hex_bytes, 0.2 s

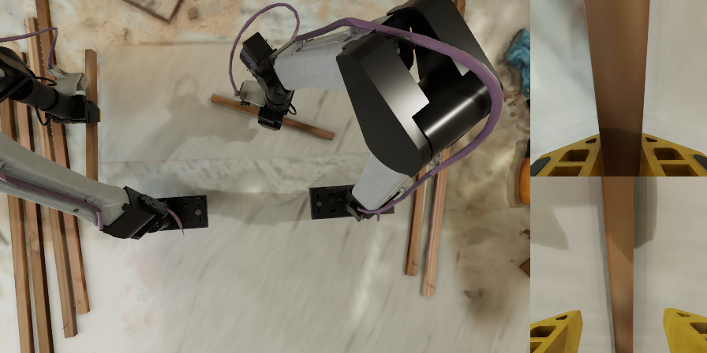R 45 615 202, 0 100 0, 31 0 95, 54. L -474 638 188, 1 100 -3, 100 -1 5, 19. Camera 674, 3 100 4, 100 -3 0

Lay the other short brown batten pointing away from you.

7FE7FF80A8008008006EC8007FF8038098037FBFFF
